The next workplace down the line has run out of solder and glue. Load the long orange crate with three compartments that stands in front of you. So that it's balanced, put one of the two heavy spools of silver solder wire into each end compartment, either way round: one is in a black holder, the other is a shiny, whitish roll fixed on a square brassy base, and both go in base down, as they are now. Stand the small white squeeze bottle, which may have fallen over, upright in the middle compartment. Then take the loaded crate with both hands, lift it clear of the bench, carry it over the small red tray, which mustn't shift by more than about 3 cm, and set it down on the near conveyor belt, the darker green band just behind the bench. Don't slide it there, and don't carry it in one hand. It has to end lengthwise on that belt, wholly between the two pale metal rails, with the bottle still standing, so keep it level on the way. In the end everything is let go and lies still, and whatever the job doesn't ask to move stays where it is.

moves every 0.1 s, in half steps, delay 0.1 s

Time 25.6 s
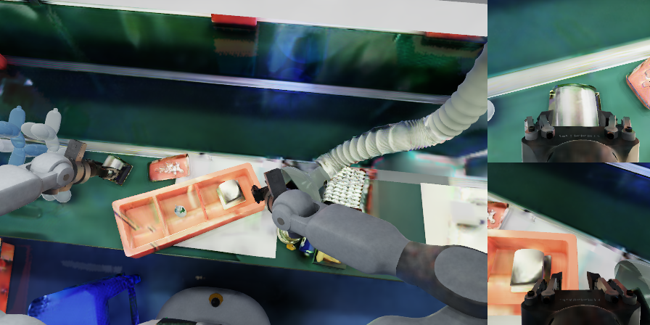C568 R513748332479584550593500538037e592636251 L386770352515591538593499464067e343633269

L518422497504496498490
L534404475504482498490
L546396452504470498490
L567398430502464498490e486462447
L572404420502460498490e499458466
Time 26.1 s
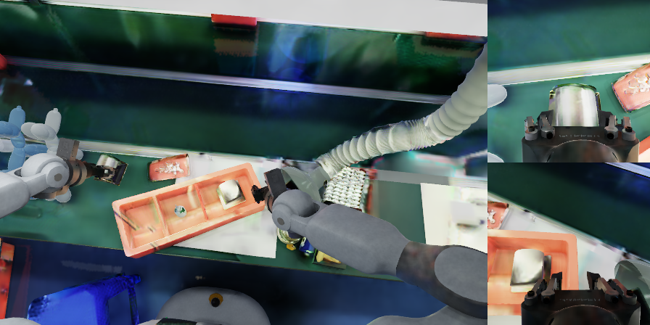C568 R513748332479584550593500538037e592636251 L390750344508591540598500482067e338628258

L577428410504460500490
L579452403504460500490
L584486393502460500490
L582512393502460500490e547508581
L570524400500472500490e541530583
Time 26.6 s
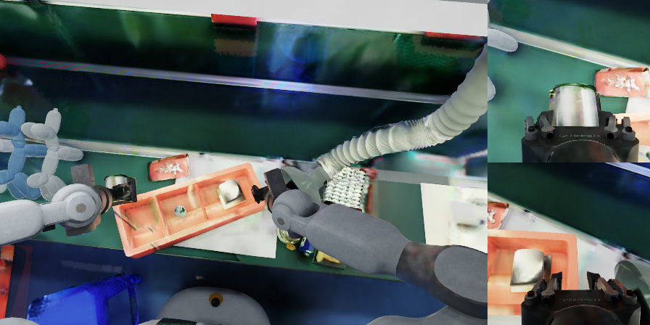C568 R513748332479584550593500538037e592636251 L405738324492591542598499520067e342620259

L565524414498482498490
L546512448500492498490
L529506468e508536529
L513502489e493536511
L510500497
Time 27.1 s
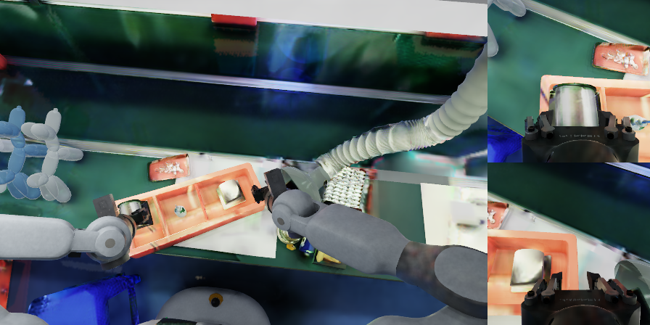C568 R513748332479584550593500538037e592636251 L418744305485591539594500535067e350626275

L504496506
L502496506
L502496506
L502496504
L502498502
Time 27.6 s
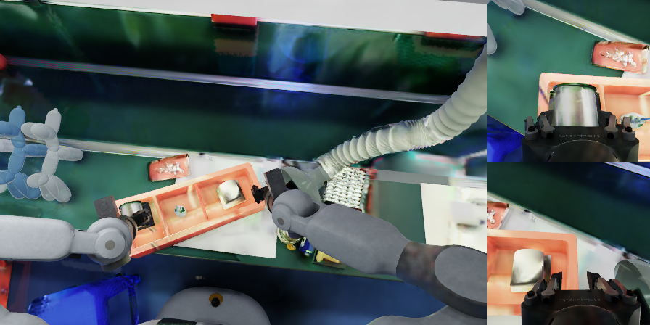C568 R513748332479584550593500538037e592636251 L418744305486591539594499535067e350628275

hold
hold
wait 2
L502512498500498500490
L502526494
L502546494500496500490e504552526
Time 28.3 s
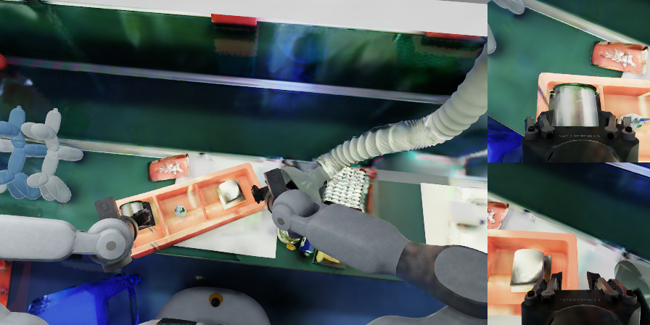C568 R513748332479584550593500538037e592636251 L419745304486591540593499536067e351629276

L498560498e502570530
L498568496
L498568498
L498556500e505552518
L496542498e495552506
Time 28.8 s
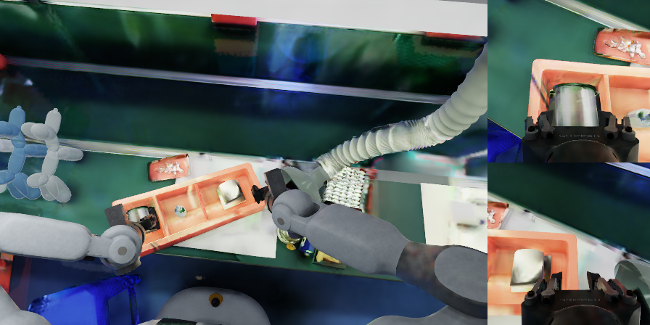C568 R513748332479584550593500538037e592636251 L419758304486591540593498537067e353639282

L498528500
L498522500
L498514502500500500514
L498508500500500502514e494520498
L498504498500500502512e494518496
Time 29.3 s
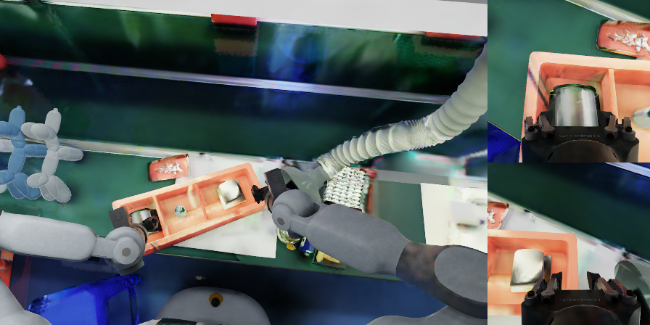C568 R513748332479584550593500538037e592636251 L419765304486591540593498537068e353647284

L495508492
L496506494
L496506494
L496504496
L496504496
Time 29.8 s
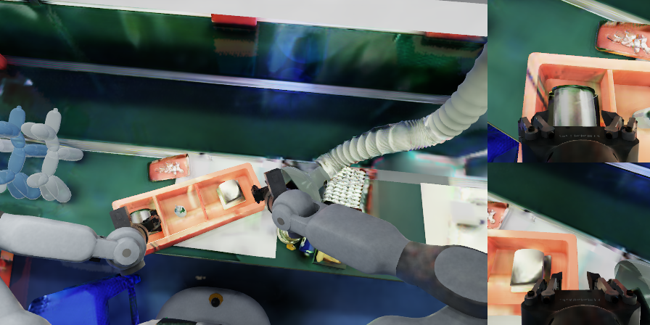C568 R513748332479584550593500538037e592636251 L419765305485590540593499537080e352649283

L498502496
hold
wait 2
L500490500
L500480498
L504450498498500498500
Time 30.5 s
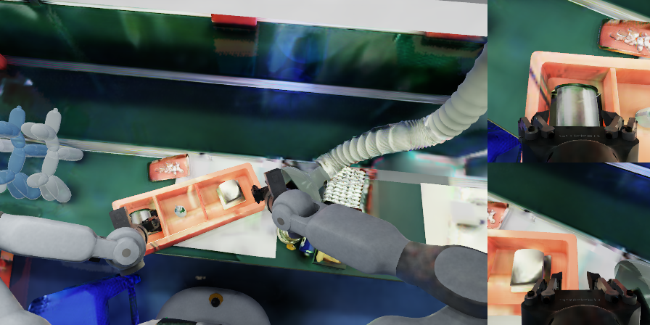C568 R513748332479584550593500538037e592636251 L418765304484591539593500538080e351648282

L506428496
L488422497498502496500
L465428487494502495500e422486404
L442458483494500495478e414510384
L436484481498500496478
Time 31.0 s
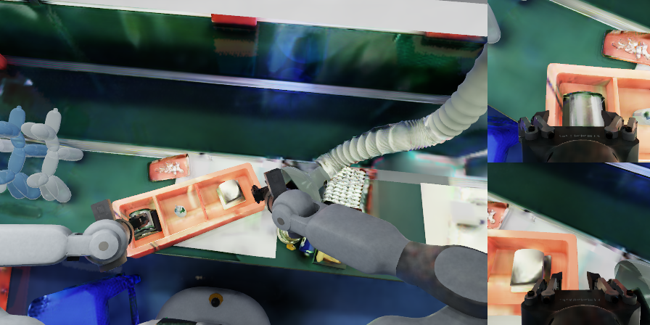C568 R513748332479584550593500538037e592636251 L413749301486593535593500537077e340644268

L448500482498500498462
L469500488498500498474
L488498497500500500483
hold
L502498502
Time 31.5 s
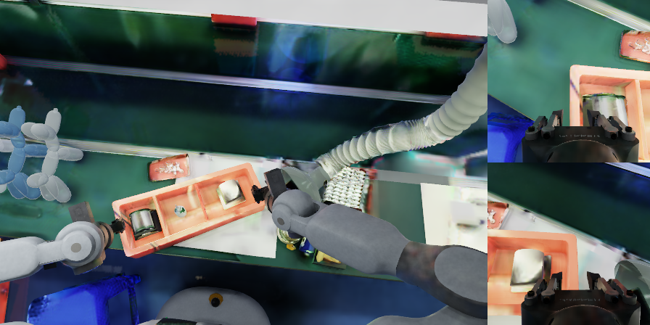C568 R513748332479584550593500538037e592637251 L404749298487594533593499538037e330649251

hold
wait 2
R498512504 L500510502504500502500
R499526508 L500522502506500502500
R495556512500498500500 L498554496512500505500
R493580519 L496576500519498509500
